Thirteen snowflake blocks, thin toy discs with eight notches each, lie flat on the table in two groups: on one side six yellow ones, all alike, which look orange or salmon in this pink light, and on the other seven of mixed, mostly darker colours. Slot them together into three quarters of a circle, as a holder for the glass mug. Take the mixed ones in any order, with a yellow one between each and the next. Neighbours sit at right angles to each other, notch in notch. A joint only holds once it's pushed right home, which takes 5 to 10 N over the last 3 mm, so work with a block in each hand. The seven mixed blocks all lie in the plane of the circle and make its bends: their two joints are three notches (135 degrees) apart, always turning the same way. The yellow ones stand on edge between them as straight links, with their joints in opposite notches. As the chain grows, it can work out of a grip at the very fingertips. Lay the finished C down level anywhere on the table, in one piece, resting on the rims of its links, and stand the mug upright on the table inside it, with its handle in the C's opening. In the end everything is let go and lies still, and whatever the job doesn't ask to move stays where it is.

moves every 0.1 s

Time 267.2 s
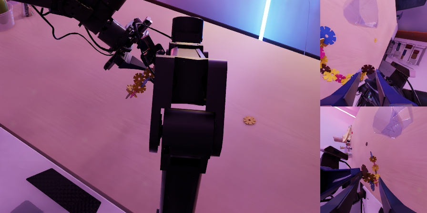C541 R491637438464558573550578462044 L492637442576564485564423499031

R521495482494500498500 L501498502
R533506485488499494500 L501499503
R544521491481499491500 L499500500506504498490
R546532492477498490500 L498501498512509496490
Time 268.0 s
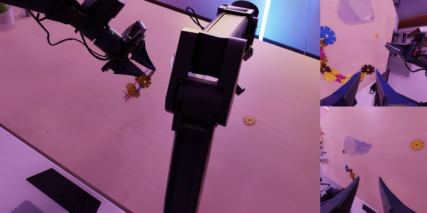C541 R525645439480585549565549442045 L489641439574565483559425470031

R546532488474497490500 L498498497517513494490
R546531487474497490500 L498498497517513494490
R546530486474498490500 L499498497518513494490
R546529486474498490500 L499498497518513494490
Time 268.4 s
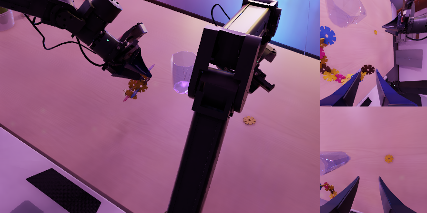C541 R545653441493596527571524434045 L487643436574565482549431447031

R540531485474498492500 L498498498518513494490
R534534484475498494500 L498498498517513494490
R517537482480498499500 L501496500512508495490
R503537481484499503500 L503494502506503496490
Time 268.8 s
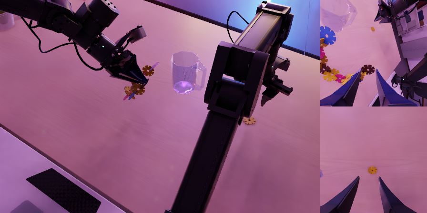C541 R557665441501600508573505432045 L485645435573565482538439431031

R496522485489499503500 L503493504503500497490
R495511487492499502500 L503494504502499497490
R495503487493499502500 L503494504501499497490
R495502487494499502500 L503494504501499497490
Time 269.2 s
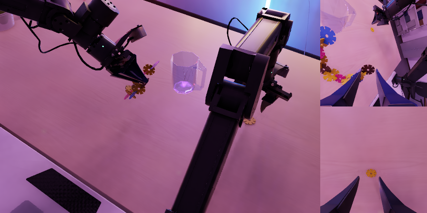C541 R557668440500600505573504432045 L486644435574565482536439430031

R495503487493499502500 L503495502
R495504487493500502500 L502497501
R496502490495500502500 L501498502
R497502494497500501500
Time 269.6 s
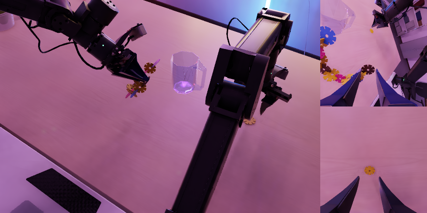C541 R556669438499600501573502432045 L486643435575564483536439429031

R498502496
R499501498
hold
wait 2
R500509501
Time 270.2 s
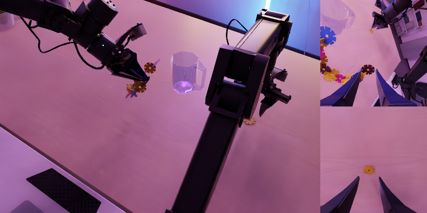C541 R556670437498600499574501432045 L486643435575564483536439429031

R500520501
R501519501
R502512503
R502507503
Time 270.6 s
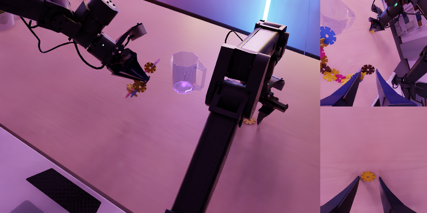C541 R556677437498600498574501432045 L486643435575564483536439429031

R501507502
R501505501
R501504502
R501504502
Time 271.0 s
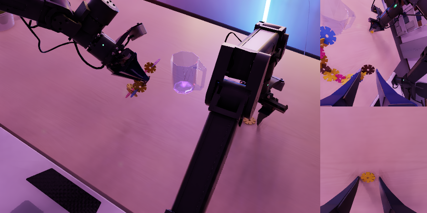C541 R556677437498600499574501432045 L486643435575564483536439429031

R501504501
R501504501501500500460
R501504502501500500460
R501504500500500500468
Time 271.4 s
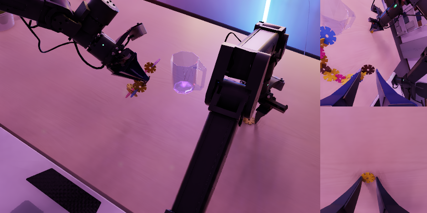C541 R556677437498600500574501432031 L486643435575564483536439429031

R501504500500500500469
R501503500500500500469
R501503500500500500469
R501490500
R500478500
R487467499505501504490
R474463499510501507490
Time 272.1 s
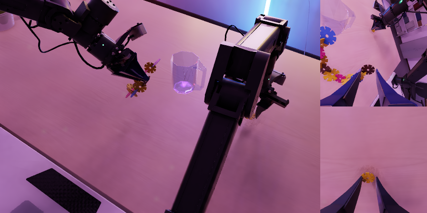C541 R554671437496600502573504432031 L486643435575564483536439429031

R461462503517502510490
R457463508521502510490
R456465508522502511490
R456466509522503511490
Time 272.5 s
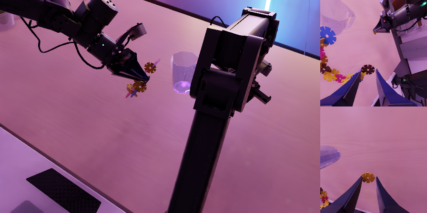C541 R538659437485596525570528434031 L486643435575564483536439429031

R456465509522503511490
R456465509522502511490
R456465508522502511490
R457464508522503512490
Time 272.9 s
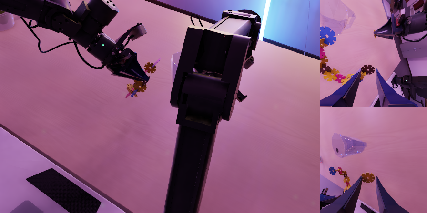C541 R522649438475584548563552442031 L486643435575564483536439429031

R457464508522503512490
R457463509522502511490
R460466508517501509490
R464468507514501507490
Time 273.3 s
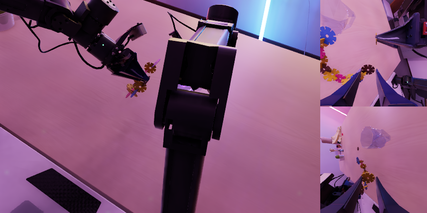C541 R506638440467568565554570454031 L486643435575564483536439429031

R469476506510501505490
R474483506508501504490
R481488505506501503490
R487495505504501502490
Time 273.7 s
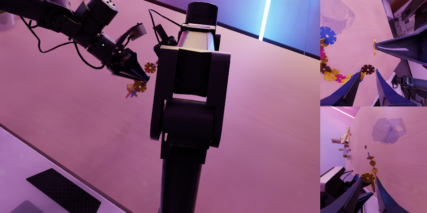C541 R497634441465562570551576459031 L486643435575564483536439429031

R491500506503501501490
R492502505
R493502505
R496500504
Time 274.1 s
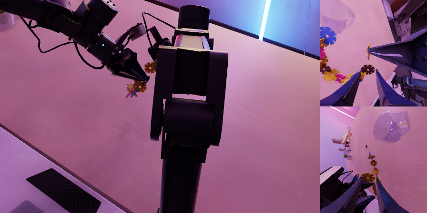C541 R494636443465561571550576459031 L486643435575564483536439429031

R497500501
R496500499
R495501497
R495498498503500500490
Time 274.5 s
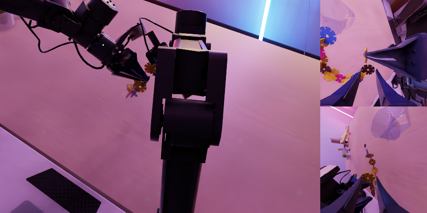C541 R493639441465562570550576458031 L486643435575564483536439429031

R497495500503500500490
R498494501
R500493501
R500493501
R500494502
R500494501
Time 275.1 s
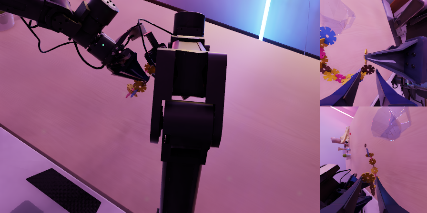C541 R492639441465561571550576459031 L486643435575564483536439429031

R499495501
R499496501
hold
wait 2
R498500498500499502490
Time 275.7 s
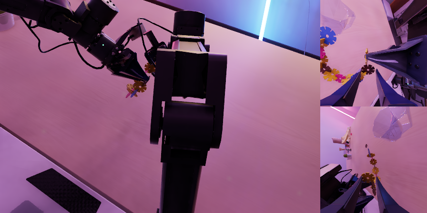C541 R492638441465560572550577460031 L486643435575564483536439429031

R498501496500498503490
R498502496
R498504496
R498504496
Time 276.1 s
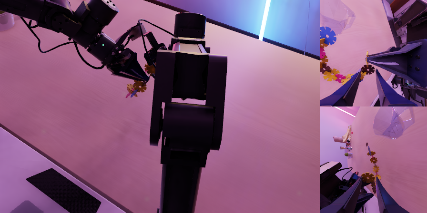C541 R491638440462559571549578461031 L486643435575564483536439429031

R498503496
R498503497
R497504496
R499504497
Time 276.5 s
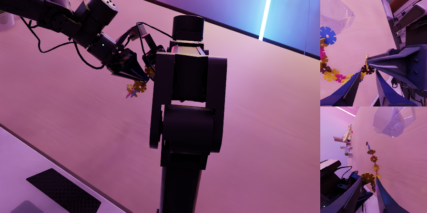C541 R490638439462559572549578462031 L486643435575563482535438430031

R500503498
R500503499
R500503499
R500503499
R500503499
R500503499
R500502499
R500502499
R500502499
R500502499
R500502499
R500502499
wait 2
R501501500
R503501500500501499490
R502501500
hold
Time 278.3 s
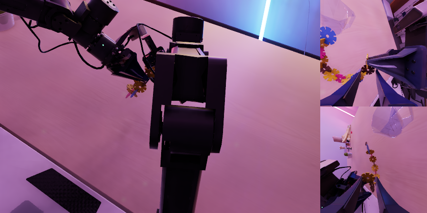C541 R491639439463559571549578461031 L486643435575564483536439429031

hold
R501499500
R500500499
R500501498
hold
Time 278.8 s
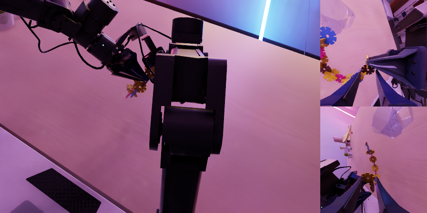C541 R491639439463559572549578461031 L486643435575564482535439429031

hold
hold
hold
R497504496498500500490 L503497503501499499490
R495507493497499501490 L505493507
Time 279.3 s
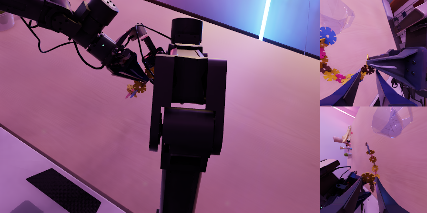C541 R491639439464559572549578461031 L486643435575564482536438430031

R493511491495498501490 L507489509502498496490
R491513489494497502490 L509485512504497494490
R491513490494497502490 L509485512504497494490
R492512490494497502490 L509486512504497494490
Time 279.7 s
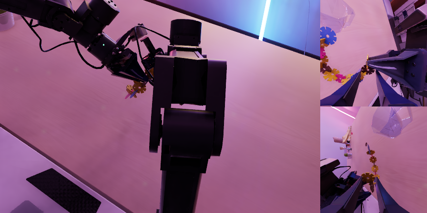C541 R491640438465559573550578461031 L486643435574564481536438430031

R492511490494497502490 L509486512504497494490
R492511490494497502490 L509486512504497494490
R492511490494497502490 L509486511504497494490
R492511490494497502490 L509486511504497494490
R493511491494497502490 L509487511504497494490
R493511491494497502490 L508488510504497494490
R493511491494497502490 L508489509504498495490
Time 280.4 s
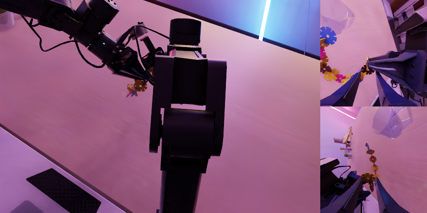C541 R491639439465558573550578462031 L487643435575564482536438430031

R492512490493497503490 L506490508504498496490
R492512489493496503490 L506491507503498496490
R491513489493496503490 L505491507503498496490
R491513488493496503490 L505492507503498496490
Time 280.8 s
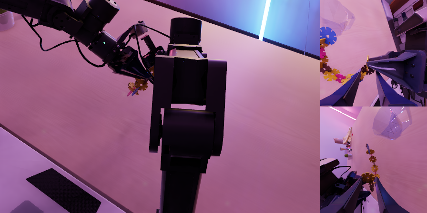C541 R491639439466558574550578462031 L487642436575563482535438430031

R490514488493496503490 L505493506503498497490
R490514488493496503490 L505493506503498497490
R490514488493496503490 L504493506502498497490
R498501497498498502490 L497505496500500501490
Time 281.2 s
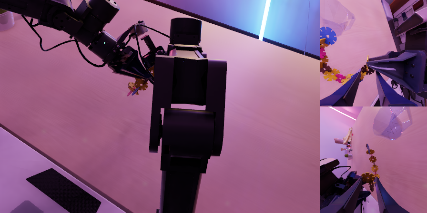C541 R491639439466558574550578462031 L487642436576563483535439429031

R506488507503500501490 L489518486497502506490
R505489507 L488519485497502506490
R503491506503500500490 L486521485495503508490
R503492506503500499490 L486521485495504509490
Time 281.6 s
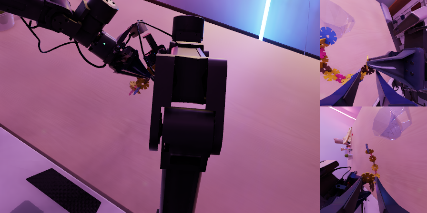C541 R492638439465559573549578461031 L488642436577561485534439429031

R503492506504500499490 L486520485495504509490
R502493505503500500490 L487518486495504508490
R501495504 L488517487495503508490
R500497502502500500490 L489514489496503507490
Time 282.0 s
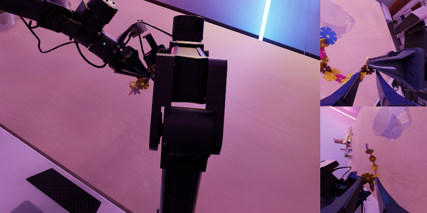C541 R492638439465559573549578461031 L488642436577561485535439429031

R499500500500499500490 L491512490497503506490
R498501499 L492510492497502505490
R497503498499499501490 L493508493497502504490
R496503497 L493508494497502504490
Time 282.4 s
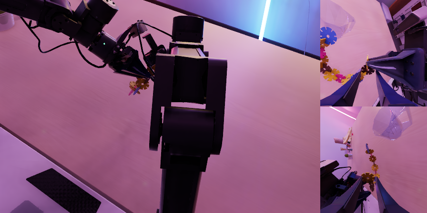C541 R492638440465558573549578461031 L488642436577562485535439429031

R496503496 L494507494497502504490
R496503497 L494507494497502504490
R497503497 L495507495498502504490
R497503497 L495507495498502504490
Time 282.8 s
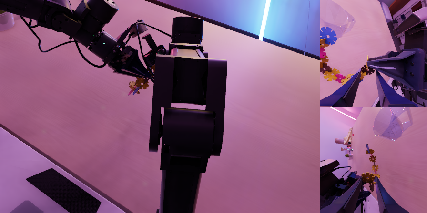C541 R492638440465558574549578462031 L487642436577562485535439429031

R497504497 L495508494498502504490
R497504497498498501490 L495508494498502504490
R497503497 L495508494498502503490
R497502497 L495507495498501503490
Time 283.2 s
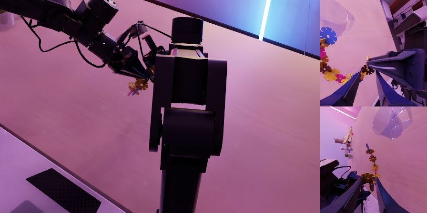C541 R491638439465558573549578461031 L487642436576563483535439429031

R498502499 L496505496
R498501499 L497505497
L497504498
L498503498
